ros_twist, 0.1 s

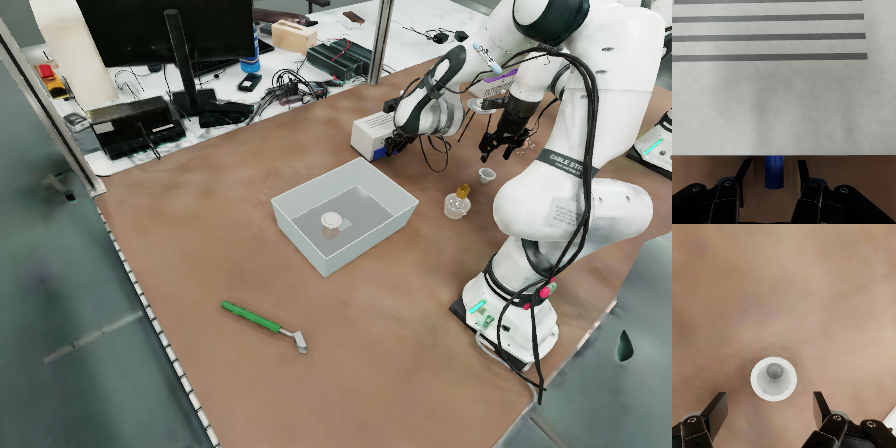R 298 136 91, 1 -1 -100, -39 -92 0, 77. L 555 320 36, 33 -3 -94, -7 -100 0, 44. Camera -57 1133 788, 48 -45 -76, -62 -78 7

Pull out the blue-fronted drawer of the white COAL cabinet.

right_twist: {linear: {x: 0.000, y: 0.000, z: 0.000}, angular: {x: 0.00, y: 0.00, z: 0.00}}
right_gripper: {position: 0.078}
left_twist: {linear: {x: -0.003, y: 0.001, z: -0.004}, angular: {x: 0.00, y: 0.00, z: 0.00}}
left_gripper: {position: 0.044}
